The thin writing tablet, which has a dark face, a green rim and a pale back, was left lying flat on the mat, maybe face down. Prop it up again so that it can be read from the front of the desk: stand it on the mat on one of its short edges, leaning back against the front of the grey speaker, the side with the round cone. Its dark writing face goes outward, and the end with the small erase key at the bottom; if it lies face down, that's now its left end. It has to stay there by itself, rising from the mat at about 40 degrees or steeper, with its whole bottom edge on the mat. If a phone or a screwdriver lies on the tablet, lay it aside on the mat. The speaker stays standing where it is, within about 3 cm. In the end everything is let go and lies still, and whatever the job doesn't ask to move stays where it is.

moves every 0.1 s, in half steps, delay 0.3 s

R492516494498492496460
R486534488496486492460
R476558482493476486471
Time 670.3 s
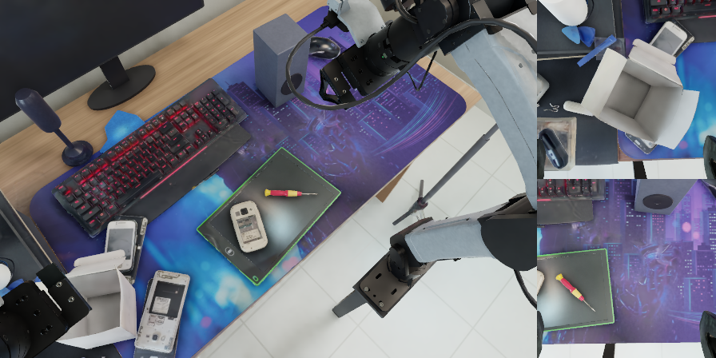C564 R529618352469588537575499566098 L427619262471589534576500564099

R468568479494468482489
R473554482497472485495
R474556484497470485500
R473564482497468482500
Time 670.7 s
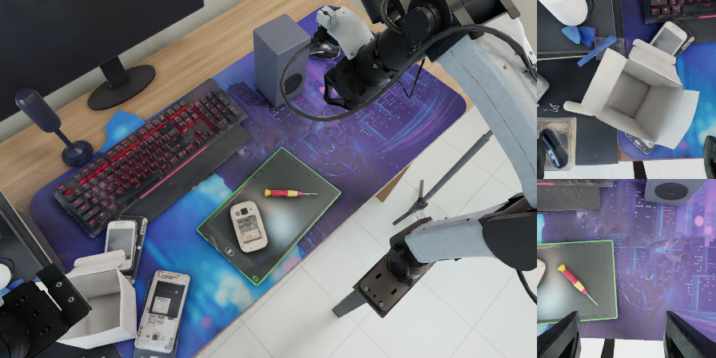C564 R527624349470591530571499571051 L427619262471589534576500564099

R474558484496472483500
R474562484495470481500
R472566484497468482500
R476558485497470485500
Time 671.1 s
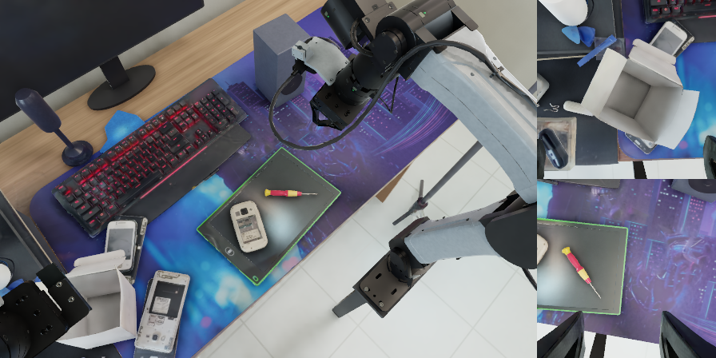C564 R522634345474594522559497581048 L427619262471589534576500564099

R476562482496470483500
R471564481496468483500
R476558482496470483500
R476564482494470482500
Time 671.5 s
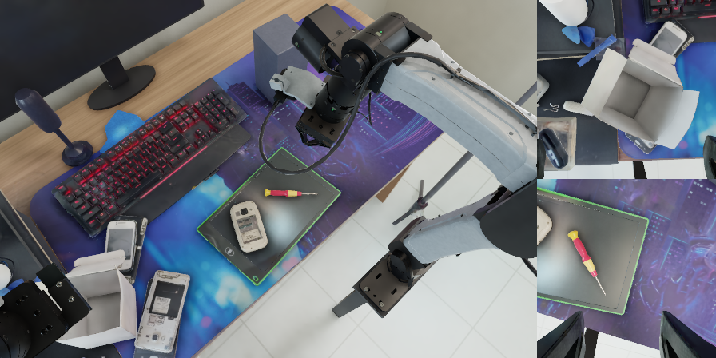C564 R518644342479597515546496589048 L427619262471589534576500564099

R473568482496468483500
R476562482496470483500
R479568482494470482500
R479568485496472486500
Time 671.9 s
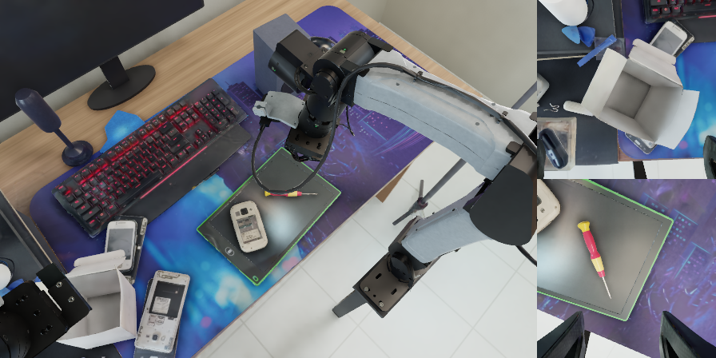C564 R514654339486599509532496595048 L427619262471589534576500564099

R480570483496472486500
R489552485496478489500
R491542492499482492500
R493538496500486494500
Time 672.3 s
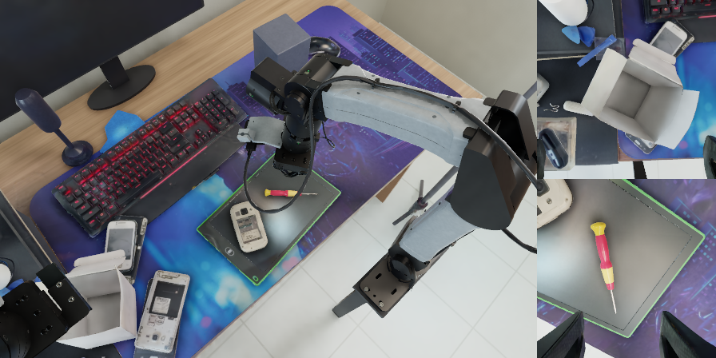C564 R510665336493600503518498598048 L427619262471589534576500564099

R495540496500488494500
R498538493498490493500
R498530493498492496500
R497526495500492497500
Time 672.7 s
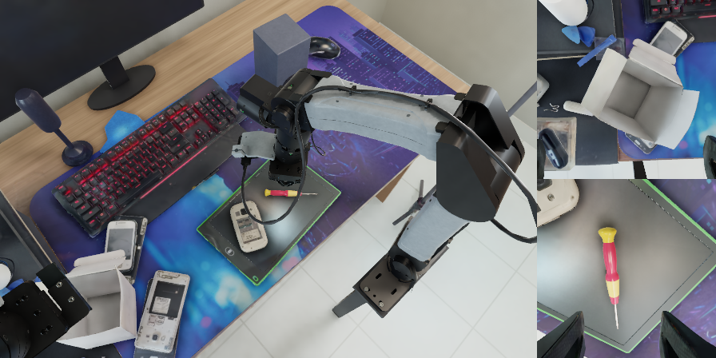C564 R508672335497600502511499599048 L427619262471589534576500564099

R498524496500492497500
R498524496500492497500
R498526496498492496500
R498522496498492496500
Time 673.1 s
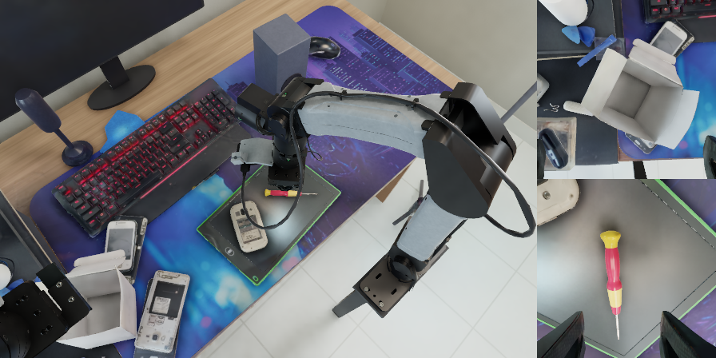C564 R507676334498600501509499600048 L427619262471589534577500564099

R498516496500494497500
R500510497
R498508499
R498506499
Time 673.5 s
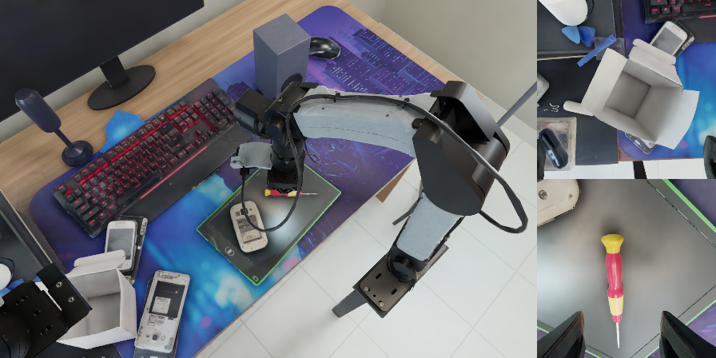C564 R507678334499600500508500600048 L427619262471589534577500564099

R498506499
R501506498
R501504498
hold
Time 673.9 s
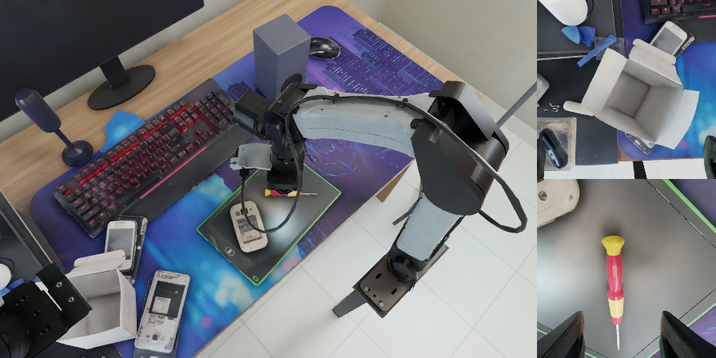C564 R507679334499600500507500600048 L427620262471589534577500564099

hold
hold
hold
R500510500
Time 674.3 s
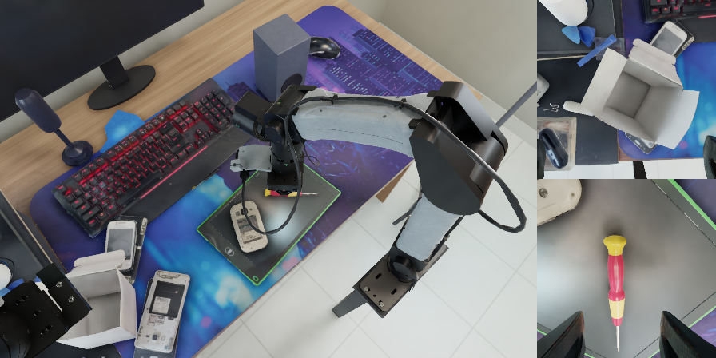C564 R507679334500600500505500600048 L427620262471589534577500564099

R500518500
R501530498
R503534497
R504530498
R504524498
R503520500
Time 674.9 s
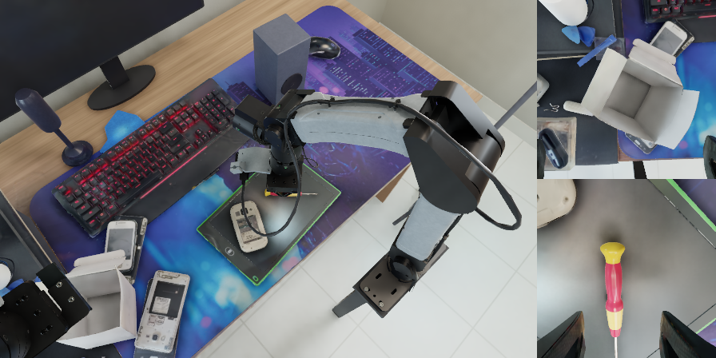C564 R507683334499600501505499600048 L427620262471589534577500564099

R503518500
R504518498
R501514498
R501510498
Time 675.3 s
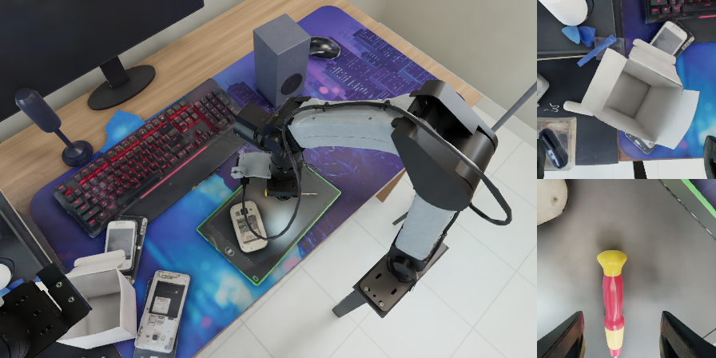C564 R507687334499600501505499600048 L427620262471589534577500564099

R501510498
R503510500
R503508500
R501504498498500499495
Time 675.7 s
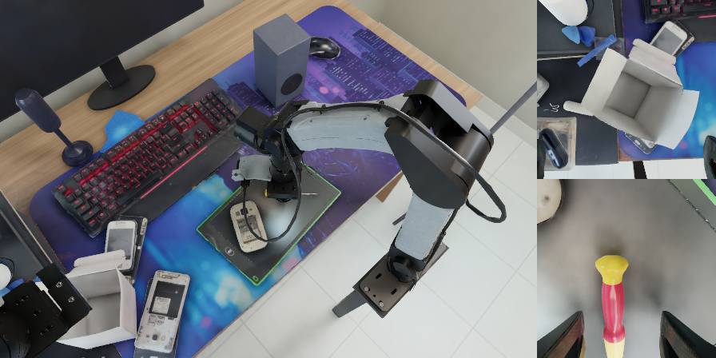C564 R507689334500600500505500600048 L427620262471589534577500564099

R500502500500500500495
R500500500500500500494
R500500500500500500494
R501500498500500500494
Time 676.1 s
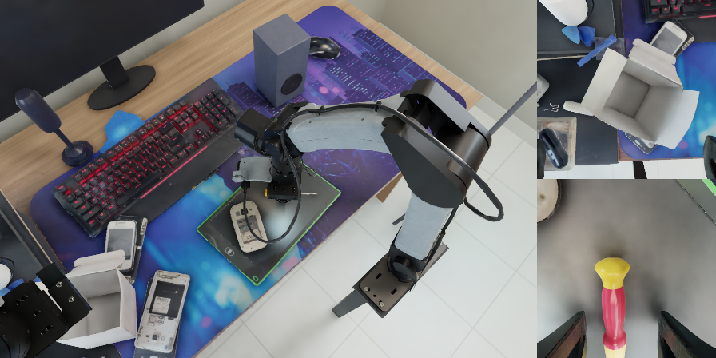C564 R507691334500600500505500600045 L427620262471589534577500564099

R501500498500500500494
R501500498500500500494
R500500500500500500494
R500498500500500500494
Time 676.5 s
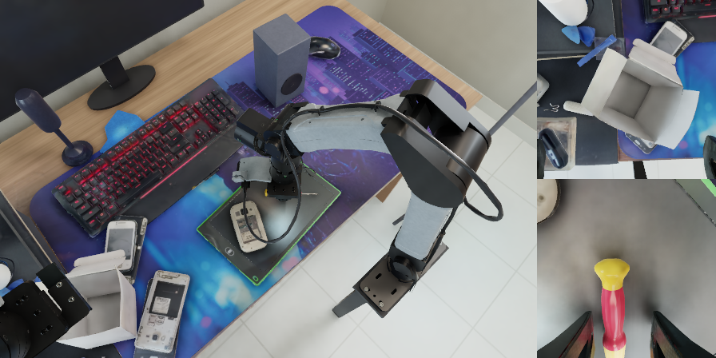C564 R507691334500600500505500600036 L427620262471589534577500564099

R500498500500500500494
R500498500500500500494
R500498500500500500494
R500500500500500500494
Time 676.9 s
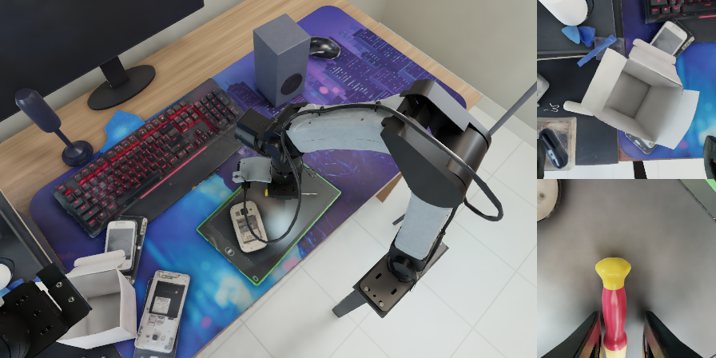C564 R507691334500600500505500600027 L427620262471589534577500564099

R499498502500500500494
R499498502500500500494
R499498502500500500494
R499498502500500500495
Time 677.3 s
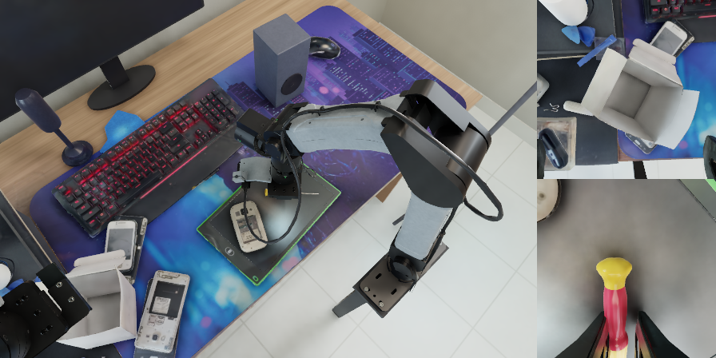C564 R507691334500600500505500600018 L427620262471589534577500564099

R499498502500500500495
R499498502502500501495
R497500503502500501495
R499500502500500500507
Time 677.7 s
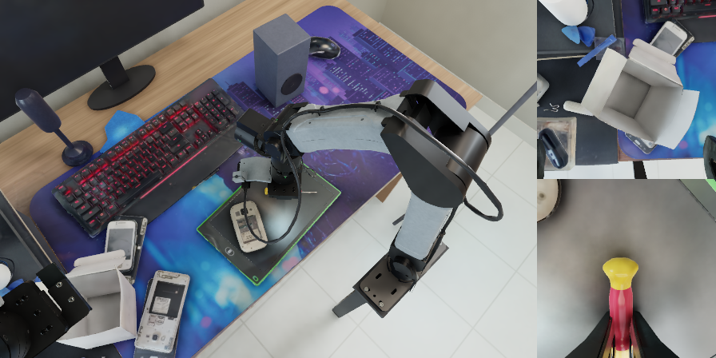C564 R507691334500600500505500600013 L427620262471589534577500564099

hold
hold
hold
R500474503
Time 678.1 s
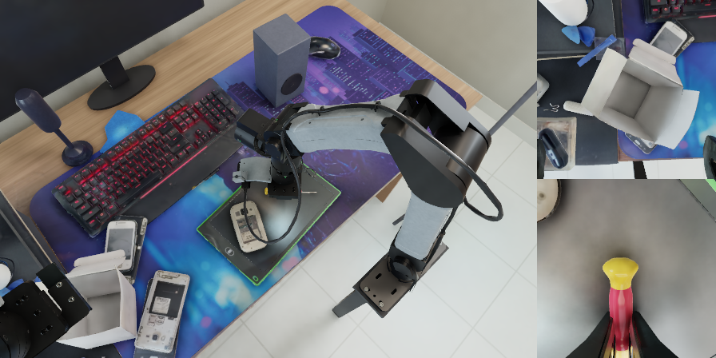C564 R507691334500600500505500600012 L427620262471589534577500564099

R500450503
R512424529
R525404555508502509500
R538420573508500512500
R544446579509498511500
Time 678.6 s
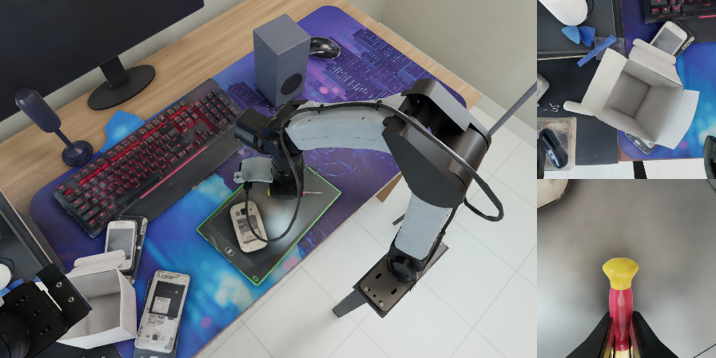C564 R509688333504600497504503600012 L427620262471589534577500564099

R549472572506496508500
R554480566505494504500
R554480569506494505500
R551482569506494505500
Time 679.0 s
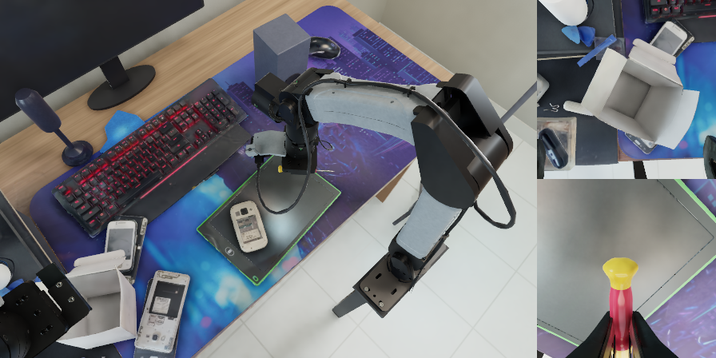C564 R516679343502600499507501600012 L427620262471589534577500564099

R554486569505494504500
R556490570503494503500
R556494568502494501500
R554512563500494500500
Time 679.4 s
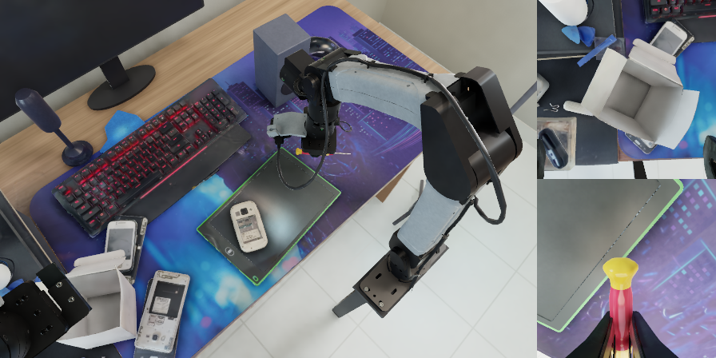C564 R526678353501600500508500600012 L427620262471589534577500564099

R550524558500494500500
R546532551500494500500
R531522541502494501500
R517522527503496503500
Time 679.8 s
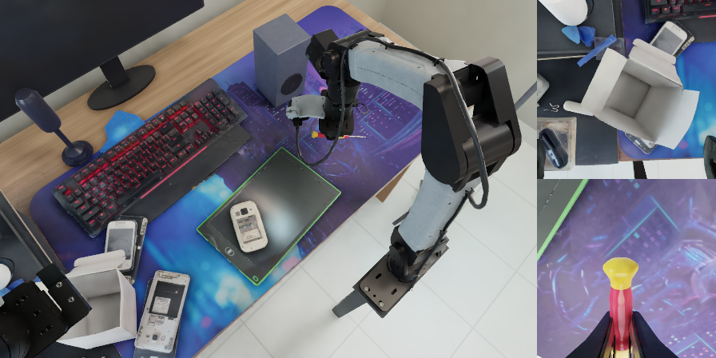C564 R535678363501600500507500600012 L427620262471589534577500564099

R505526519503496503500
R504530511
R508536499
R512534495
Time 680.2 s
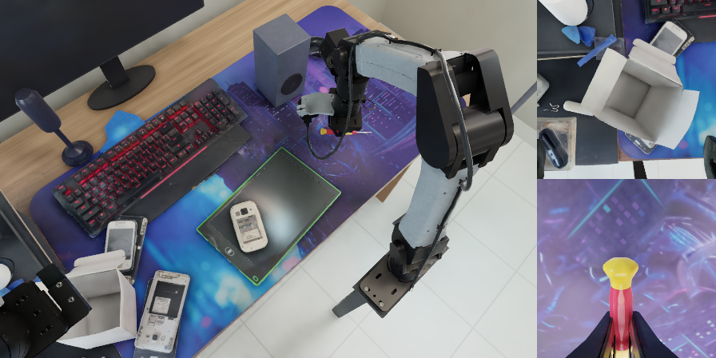C564 R540683369501600501505499600012 L427620262471589534577500564099

R511530493
R511530493
R511528493
R511530493
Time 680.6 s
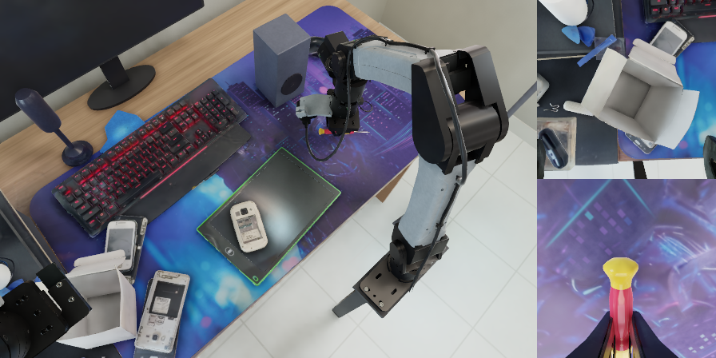C564 R540687371501600502503498600012 L427620262471589534577500564099

R511524493
R509518492
R509514492
R509512492
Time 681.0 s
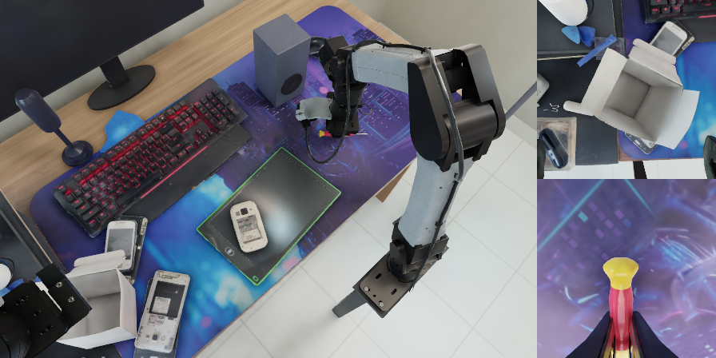C564 R540690371501600502503498600012 L427620262471589534577500564099

R509512492
R509512492
R507510495
R503506497
hold
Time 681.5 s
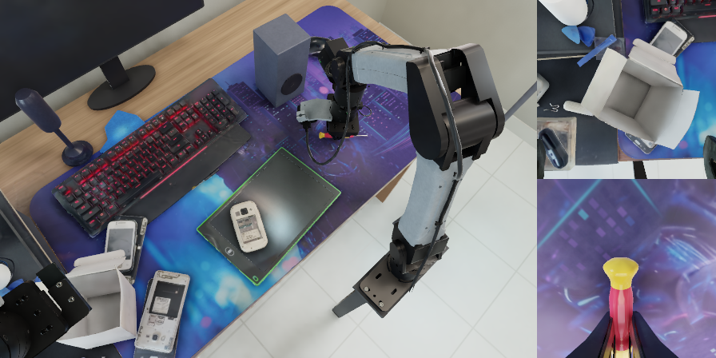C564 R540691371501600501504499600012 L427620262471589534577500564099

hold
hold
R498498499502500501526
R498498499502500501526
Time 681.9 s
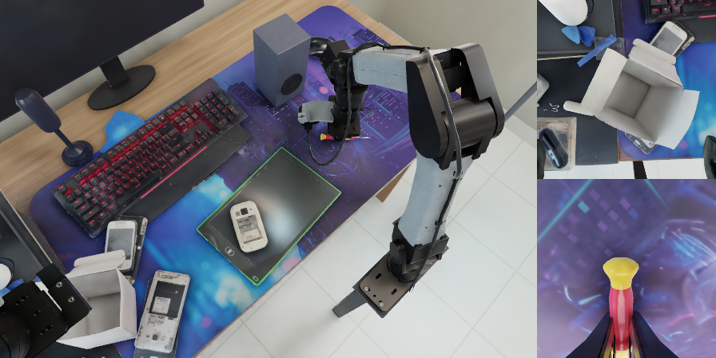C564 R541692370501600500504499600012 L427620262471589534577500564099

R498472499500500500514
R499448502
R484408497504508501500
R466376500512516505500
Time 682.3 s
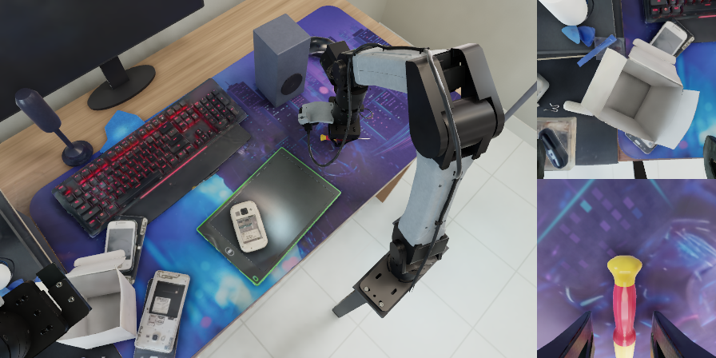C564 R541692370501600500504500600038 L427620262471589534577500564099

R447386489518528507500
R428414476520538507500
R439446470512538505500
R444464458507544504540
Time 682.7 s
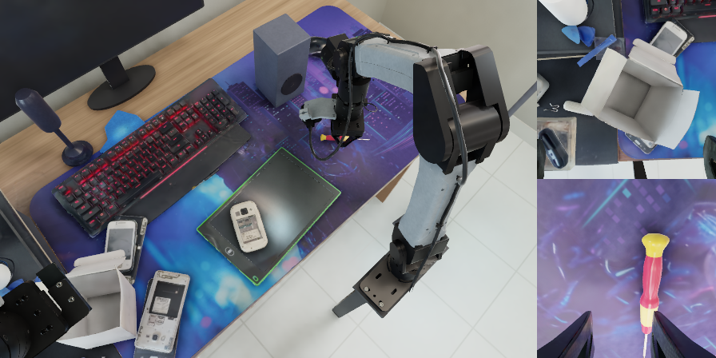C564 R541683365503600494508506600038 L427620262471589534577500564099

R445472451505548504540
R452474454506542502533
R450476450505546504515
R448478443505550504507
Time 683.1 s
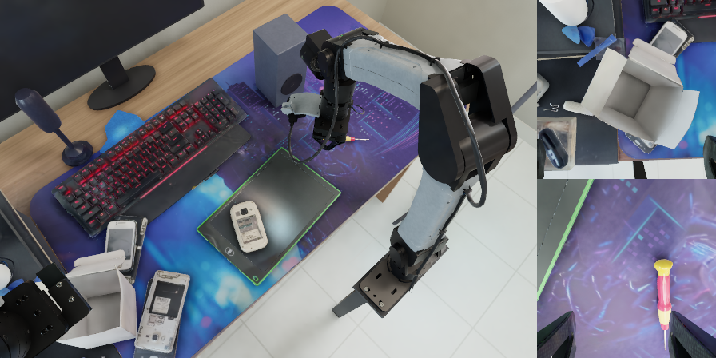C564 R531676360502600498522501597068 L427620262471589534577500564099

R456480450505544504500
R452478449505546504500
R447478445505550504500
R455480451505544504500
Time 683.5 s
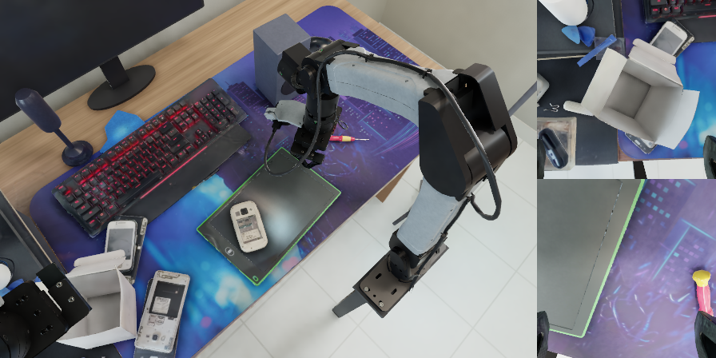C564 R523676352502600498539501592092 L427620262471589534577500564099

R456478447503546503500
R451478443503550503500
R455478451505544504500
R449478452506546505500
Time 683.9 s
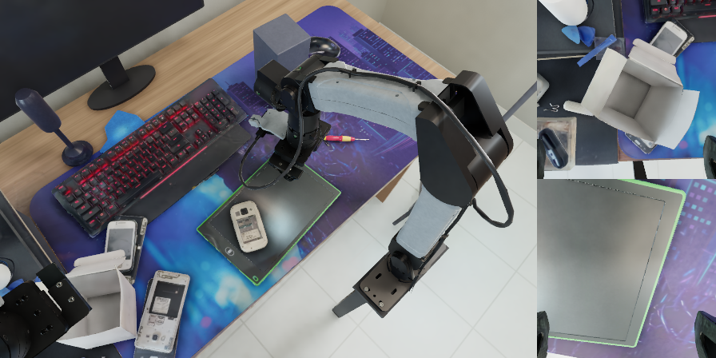C564 R515675344501600498555501584092 L427620262471589534577500564099

R446476449506550505500
R449476458506544505500
R444474458506546505500
R438474456506550505500
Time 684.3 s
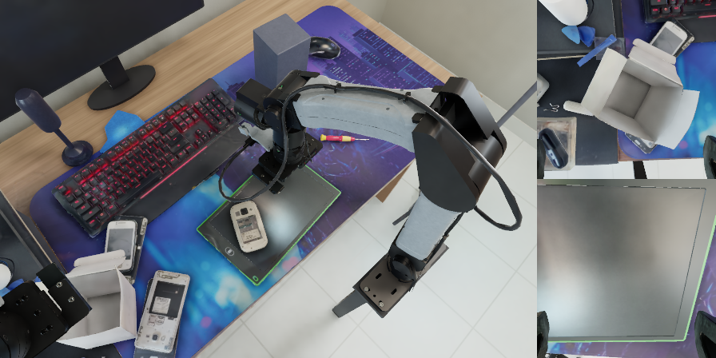C564 R508675335502600498569500572092 L427620262471589534577500564099

R444480461505544504500
R445488459503546503500
R448492459503546503500
R447492458503542503500
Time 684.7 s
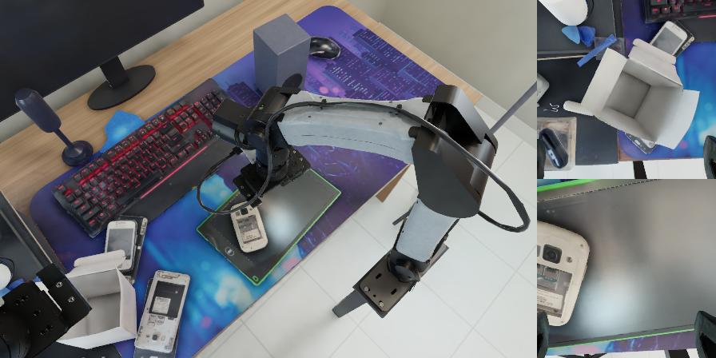C564 R499674326500600498581501559092 L427620262471589534577500564099

R459488474505532504500
R468498486505526504500
R474506491505522504500
R476514491505516504500
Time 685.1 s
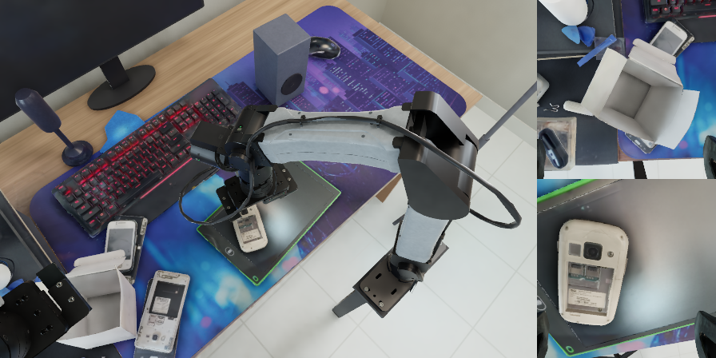C564 R493674318501600498590500544092 L427620262471589534577500564099

R479514490503514503500
R488514490503512500500
R492516488501510498500
R493518489503508500500
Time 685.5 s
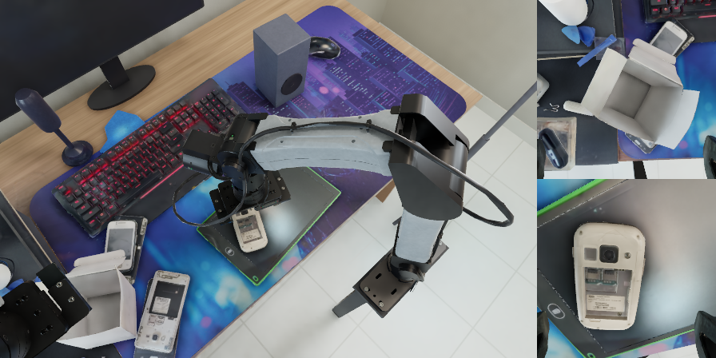C564 R490676317499600498593501536092 L427620262471589534577500564099

R493516489503508500500
R493516489503508497500
R496510492503506497500
R497506495
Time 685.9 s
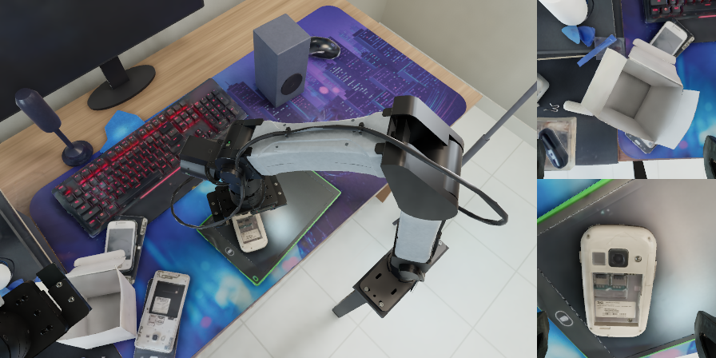C564 R488679316498600498595502532092 L427620262471589534577500564099

R497500497
R497500497
R497500497
R497500497
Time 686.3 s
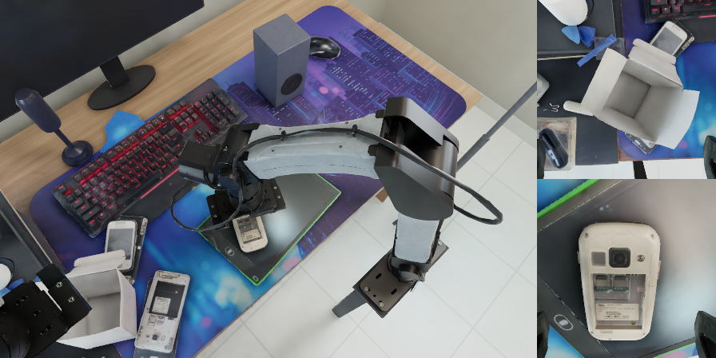C564 R488680315500600498595501531092 L427620262471589534577500564099

hold
hold
hold
hold
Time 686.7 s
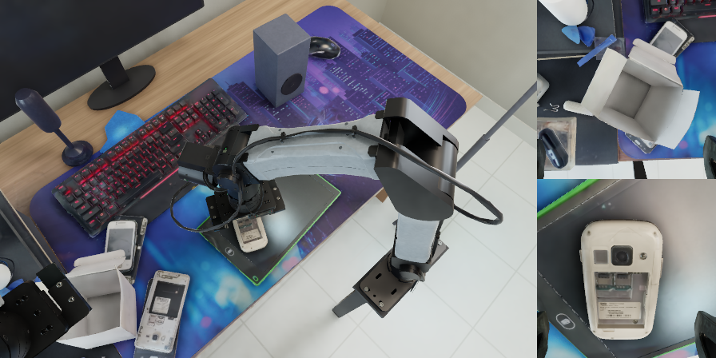C564 R487680314499600498595501530092 L427620262471589534577500564099

hold
hold
hold
hold
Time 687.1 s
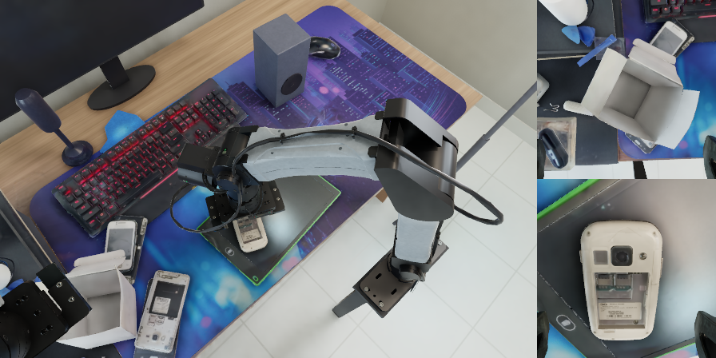C564 R487680315500600499596501529092 L427620262471589534577500564099

R498510499
R498518499
R504532498
R507538498
R507532498
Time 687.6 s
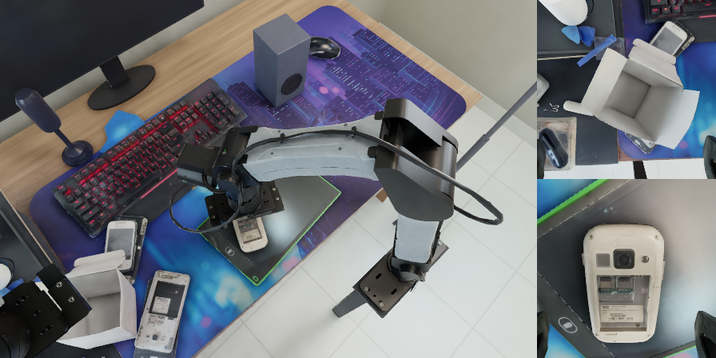C564 R487681315499600500596501530092 L427620262471589534577500564099

R507526498
R506522500
R506520500
R507520498
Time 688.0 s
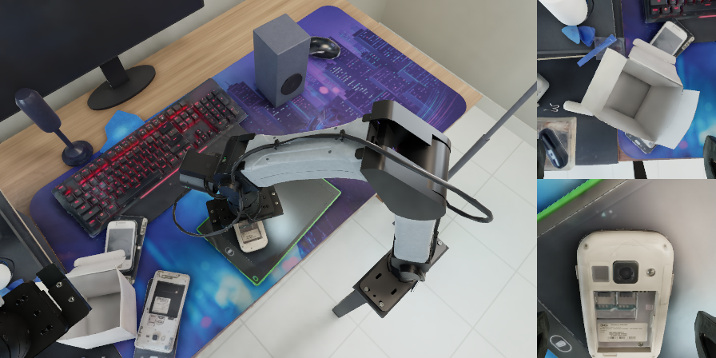C564 R487686315499600500595501530092 L427620262471589534577500564099

R506516500
R506514500
R504514498
R504512498
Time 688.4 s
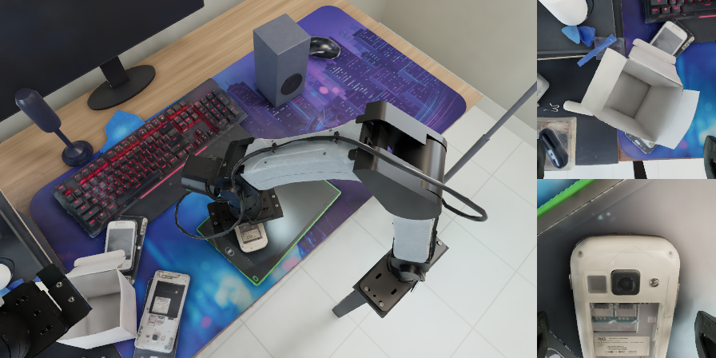C564 R487689315499600500595501530092 L427620262471589534577500564099

R506510500
R506506500498500499495
R504504498498500499495
R504504498498500499494
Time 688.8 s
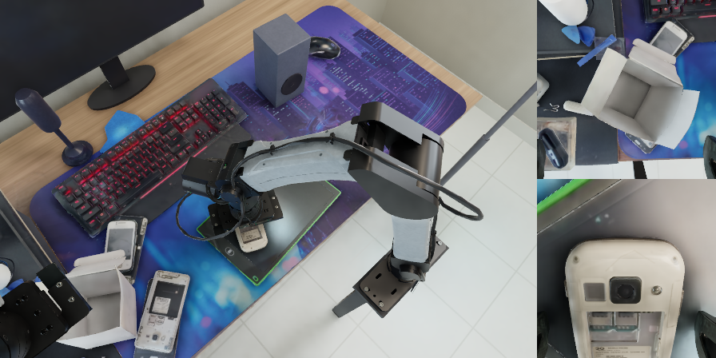C564 R487691315499600500595501530092 L427620262471589534577500564099

R504504498500500500494
R504504498500500500494
R501502498498500499494
R503502497497500500494
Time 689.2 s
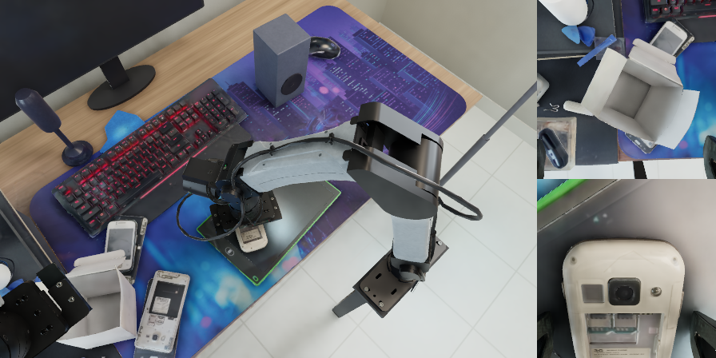C564 R487691315499600500596501530085 L427620262471589534577500564099

R503502497497500500494
R503502497497500500494
R503502497497500500494
R503502497497500500494
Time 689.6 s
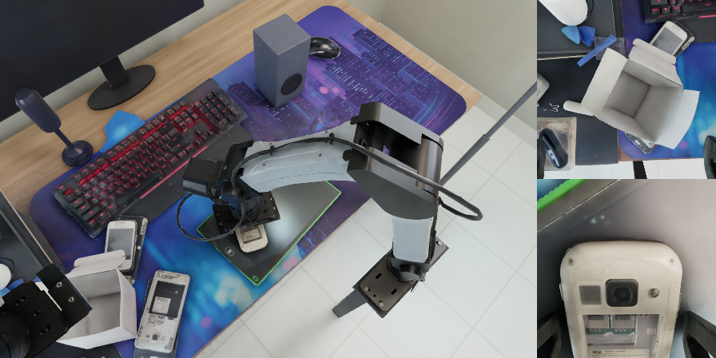C564 R487691315499600501596500530076 L427620262471589534577500564099

R503502497497500500494
R501502496497500500494
R501502496497500500494
R501502496497500500494
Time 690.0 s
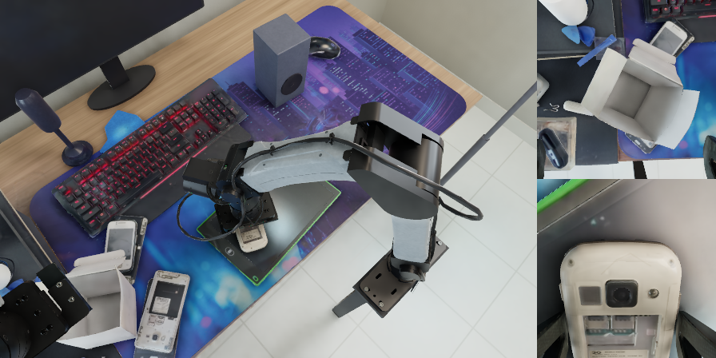C564 R487691315499600501596500530067 L427620262471589534577500564099

R501502496497500500494
R501502496497500500495
R501502496497500500495
R501502496497500500507
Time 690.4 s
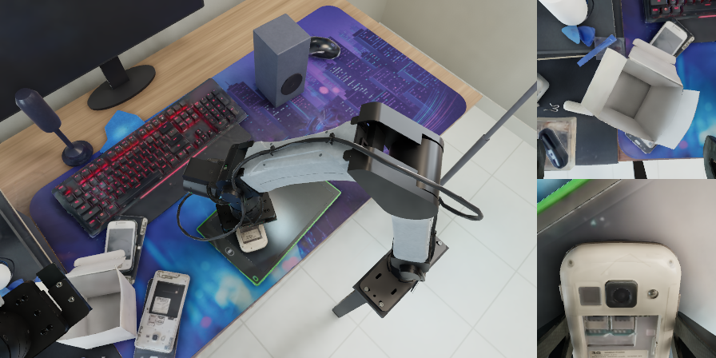C564 R487691315499600501596500530063 L427620262471589534577500564099

R501502496
R503502497
R503502497
R503502497
